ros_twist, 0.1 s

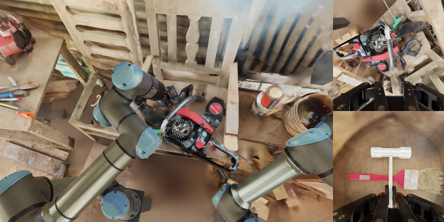R 616 -696 -60, 10 8 -99, 93 -37 6, 8. L 448 118 468, 32 -26 -91, 68 73 3, 34. Camera 73 -1 1198, 39 14 -91, 18 -98 -8

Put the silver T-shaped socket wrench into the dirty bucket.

right_twist: {linear: {x: 0.000, y: 0.000, z: 0.000}, angular: {x: 0.00, y: 0.00, z: 0.00}}
right_gripper: {position: 0.000}
left_twist: {linear: {x: 0.000, y: 0.000, z: 0.000}, angular: {x: 0.00, y: 0.00, z: 0.00}}
left_gripper: {position: 0.034}
